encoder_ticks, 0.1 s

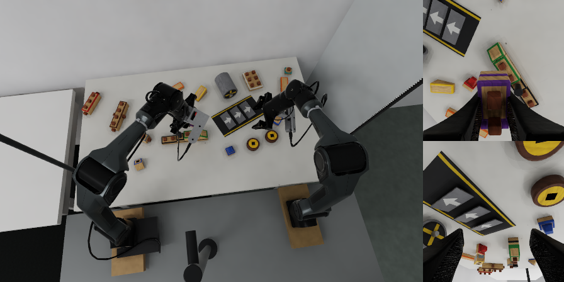R joints 0 102 -69 34 61 82, 358 -201 93, 11 50 -86, -98 17 -2, 80. L joints -39 106 -95 -3 68 88, 337 54 165, 16 -15 -98, -82 54 -21, 31. Camera -46 -5 908, 37 -2 -93, -9 -100 -2
2047,3209,1259,2433,2744,2985,80,1599,3253,973,2011,2816,3049,31

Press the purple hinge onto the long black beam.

2047,3209,1259,2433,2744,2985,81,1635,3233,1030,1995,2765,3005,0
